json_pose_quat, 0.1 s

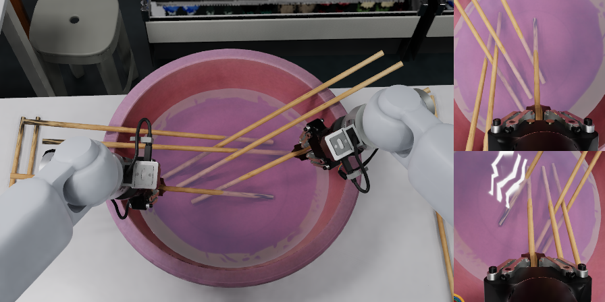R 682 -117 109, 30 36 -88, 81 39 43, 9. L 627 144 106, 29 -27 -92, -94 12 -33, 9. Camera 167 54 1150, 45 -3 -89, -7 -100 0
{"right": {"position": [0.682, -0.117, 0.109], "rotation": [0.036, 0.498, 0.833, 0.239], "gripper": 0.009}, "left": {"position": [0.627, 0.144, 0.106], "rotation": [0.022, -0.634, 0.747, -0.201], "gripper": 0.009}}

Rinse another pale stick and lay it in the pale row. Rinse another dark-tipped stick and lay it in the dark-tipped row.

{"right": {"position": [0.682, -0.116, 0.109], "rotation": [0.035, 0.497, 0.833, 0.239], "gripper": 0.000}, "left": {"position": [0.628, 0.145, 0.105], "rotation": [0.021, -0.634, 0.747, -0.200], "gripper": 0.000}}
